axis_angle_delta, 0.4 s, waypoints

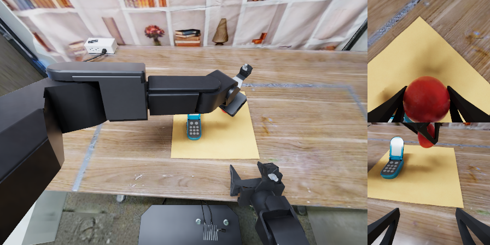R 349 -149 77, 89 10 -44, 11 -99 0, 79. L 561 -125 96, 34 -35 -87, -71 -70 0, 55. Base. Camera 222 23 545, 51 1 -86, 0 -100 -1

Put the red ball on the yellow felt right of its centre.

right gripper: 8.0
left position: -0.2 -1.7 -2.9; rotation: -0.02 0.22 -0.98 1.0; gripper: 4.5
base: 0.0 0.0 0.0
